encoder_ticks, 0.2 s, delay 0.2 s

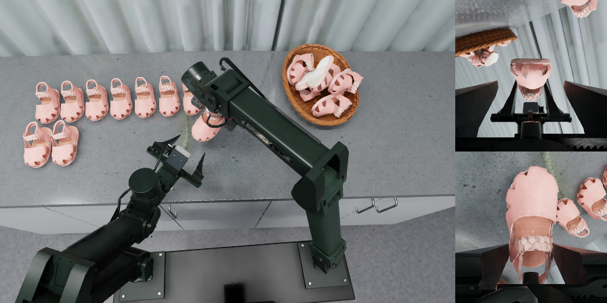R joints 39 117 114 -65 16 76, 396 18 179, 44 0 -90, 56 78 28, 58. L joints -19 70 10 50 14 20, 305 100 143, 82 -55 -15, 57 77 29, 84. Camera -23 17 823, 41 -3 -91, -7 -100 0
2490,3380,3345,1305,2234,2911,58,1826,2847,2163,2619,2207,2280,84

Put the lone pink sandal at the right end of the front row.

2490,3384,3355,1303,2255,2916,52,1824,2846,2176,2619,2207,2280,84
